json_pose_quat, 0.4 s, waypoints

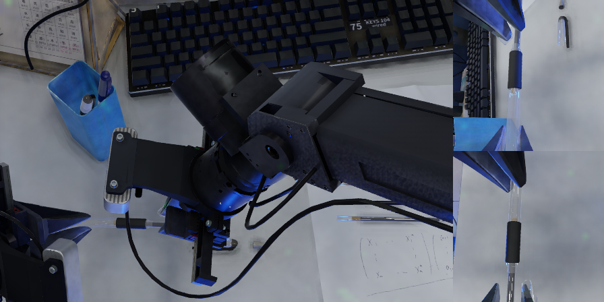R 288 94 103, 2 57 -82, 100 -3 0, 17. L 286 188 99, 56 -68 -47, -62 3 -79, 10. Camera -5 0 715, 52 5 -85, 1 -100 -6
{"right": {"position": [0.288, 0.094, 0.103], "rotation": [0.209, -0.686, -0.663, -0.218], "gripper": 0.017}, "left": {"position": [0.286, 0.188, 0.099], "rotation": [0.056, -0.473, 0.715, -0.512], "gripper": 0.010}}

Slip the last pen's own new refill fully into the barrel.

{"right": {"position": [0.285, 0.070, 0.099], "rotation": [0.246, -0.674, -0.649, -0.253]}, "left": {"rotation": [0.055, -0.470, 0.717, -0.512], "gripper": 0.000}}
